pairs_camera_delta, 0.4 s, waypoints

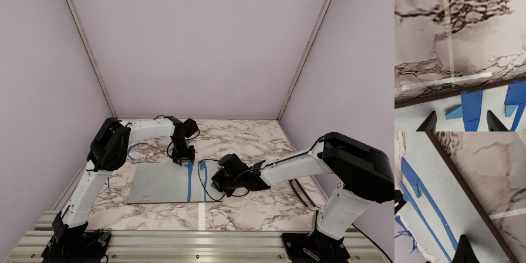R 70 235 695, -53 36 77, 57 82 0, 0. L -51 158 775, 19 76 62, 98 -13 -14, 57. Camera 647, 2 -77 -64

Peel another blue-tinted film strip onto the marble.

R: position x=+16 y=+24 z=+6 rotation rx=-3.2 ry=+3.2 rz=-3.5 | L: position x=+1 y=+2 z=+2 rotation rx=+0.0 ry=+0.1 rz=-0.1 grip=-31
